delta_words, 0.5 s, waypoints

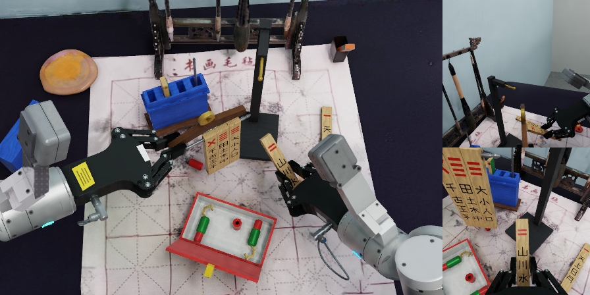R 102 704 278, -49 53 69, 79 -6 61, 18. L -57 565 260, 84 23 49, 50 1 -87, 8. Camera 808, 0 91 41, 100 0 0

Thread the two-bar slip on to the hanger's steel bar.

R left 12 up 29 away 15 tipaway 16 cw 3 tipleft 12 close 18 L right 0 close 8
